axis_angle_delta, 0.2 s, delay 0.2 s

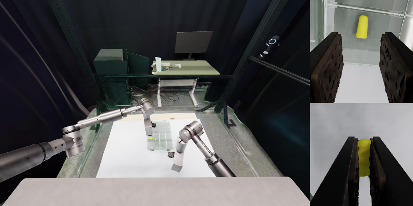R 322 -124 77, -1 0 -100, 95 -30 -1, 6. L 528 42 78, -4 -7 -100, -99 -15 5, 24. Base. Camera 79 2 773, 75 0 -66, 0 -100 0

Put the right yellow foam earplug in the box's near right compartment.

right position: 8.3 0.9 0.0; rotation: -0.02 0.02 1.00 12.0; gripper: 0.4
left position: 0.9 0.9 0.2; rotation: -0.48 0.33 0.81 14.1; gripper: 3.3
base: 0.0 0.0 0.0
